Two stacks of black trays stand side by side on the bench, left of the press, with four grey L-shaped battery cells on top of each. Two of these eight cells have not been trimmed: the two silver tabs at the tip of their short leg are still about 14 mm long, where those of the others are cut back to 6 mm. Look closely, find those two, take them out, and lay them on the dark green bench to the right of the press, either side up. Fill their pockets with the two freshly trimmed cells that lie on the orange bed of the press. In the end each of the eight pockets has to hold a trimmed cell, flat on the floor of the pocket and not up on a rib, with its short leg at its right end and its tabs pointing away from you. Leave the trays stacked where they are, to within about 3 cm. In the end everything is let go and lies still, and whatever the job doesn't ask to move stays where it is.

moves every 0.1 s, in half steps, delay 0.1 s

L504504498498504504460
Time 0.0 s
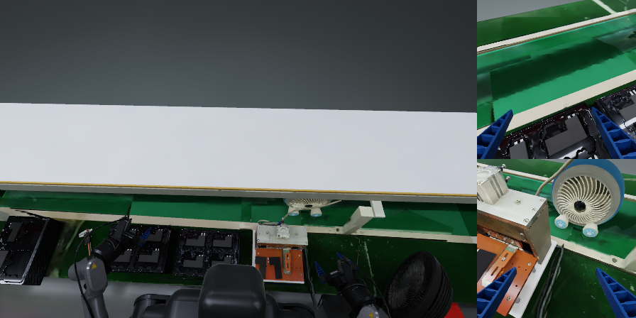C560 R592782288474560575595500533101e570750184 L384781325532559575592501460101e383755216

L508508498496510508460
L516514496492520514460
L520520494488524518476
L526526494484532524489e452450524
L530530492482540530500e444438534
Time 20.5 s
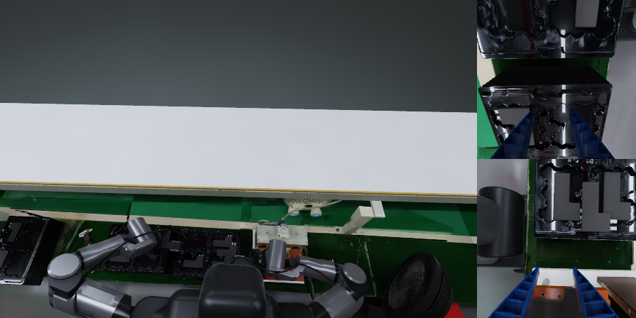C560 R500804283465594501505501600043e586739265 L404806302500600500494500400044e369696265

R380516550502502494500
R400524560502502488500e380500586
R414528564500500486500e388476578
R448532552502500488500
R470534532502500494500
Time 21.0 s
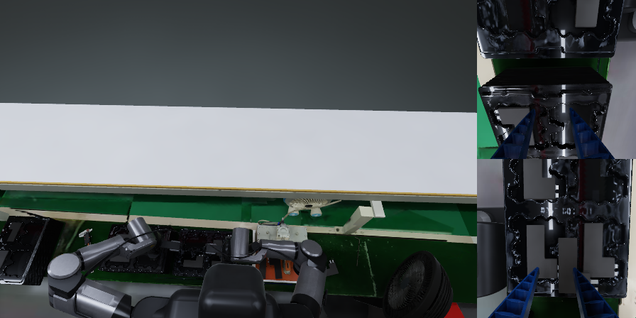C560 R476812297473596502506500600043e560745283 L404806302500600500495500400044e369696265

R490524512
R496506504e496486512
Re500484512
R504500506
hold
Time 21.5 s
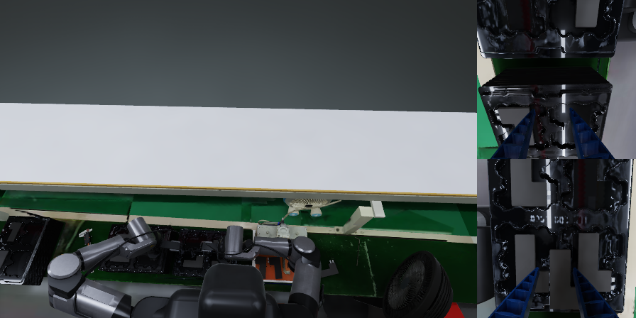C560 R475814298474597502506500600043e556744285 L404806302500600500495500400044e369696265

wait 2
R496512506
R494526510
R494528506
R498526500e496486510
R498518498e498480514
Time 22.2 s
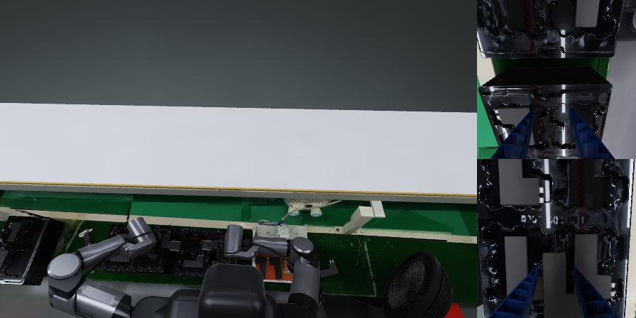C560 R474819299474596502506500600043e555744285 L404806302500600500495500400044e369696265

R504512502
R502506502
hold
R500502500500500500473
R500502500500500500473e500490506
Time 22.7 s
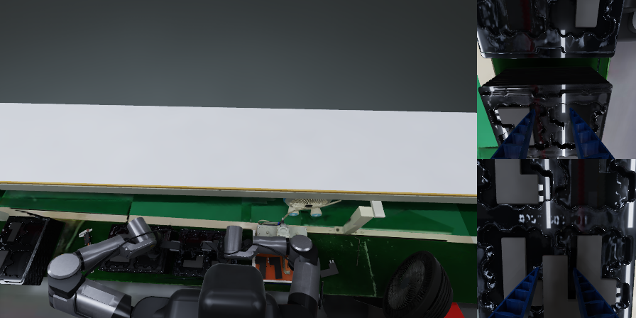C560 R474820300474597502506500600032e555742287 L404806302500600500495500400044e369696265

R500502500500500500484e500490506
R500500500500500500486
R500500498500500500486
R500500500500500500486
hold
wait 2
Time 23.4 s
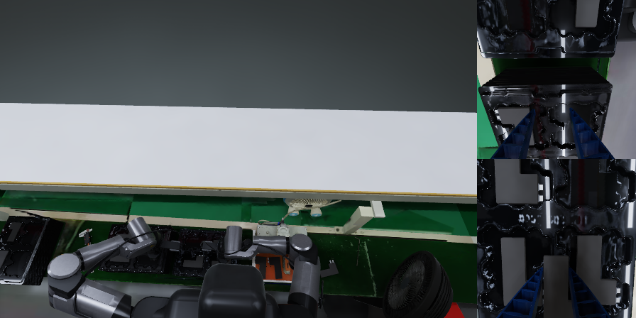C560 R474820300474597502506500600031e555741287 L404806302500600500495500400044e369696265

hold
R500476500
R500452500
R520432480
R542426456
R572446432500496500490e576452494
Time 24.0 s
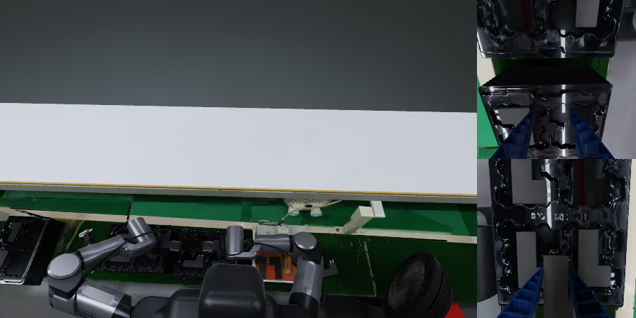C560 R481808293474597501507500600031e565734286 L404806302500600500495500400044e369696265

R590466422500494502490e592452480
R614482434500486498490
R622486450502480500490
R630492468500478500490
R636496478498474498490
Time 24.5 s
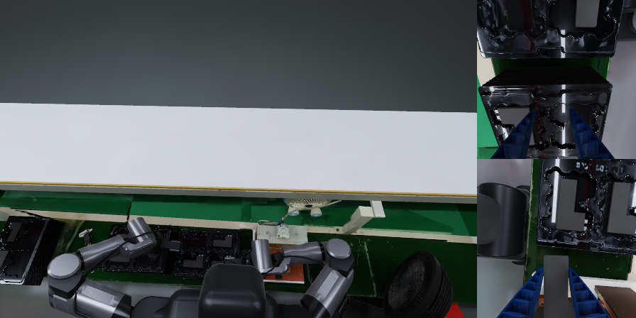C560 R507803279473596498491500600031e587722275 L404806302500600500495500400044e369696265

R638498490500474498490
R638500492500474498490e574428388
R640500494500476498490e554432392
R638500496500476498490
R640500496500476498490
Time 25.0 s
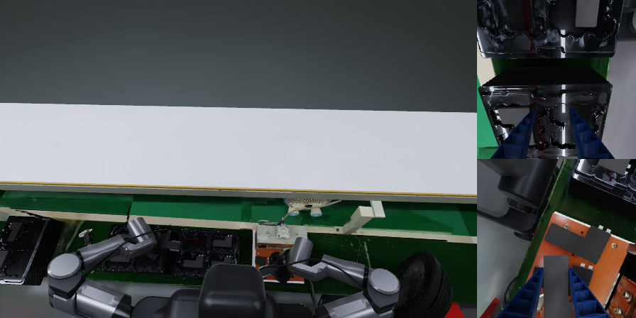C560 R542803277475596490463500593031e605704251 L404806302500600500495500400044e369696265

R640500496500476498490
R642500494500474498490
R638498492500474498490
R640500494500474496490
R638504496500474496490
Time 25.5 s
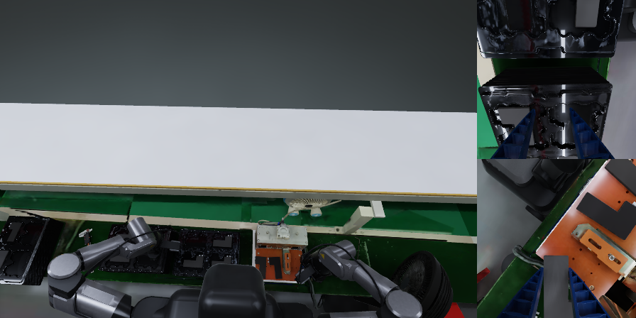C560 R580803275479597484436499577031e607696241 L404806302500600500495500400044e369696265

R620526526498472498490
R604548554498468498490
R564574578500470500490
R538588590502474500490e482622574
R514600566500482502490e474620560
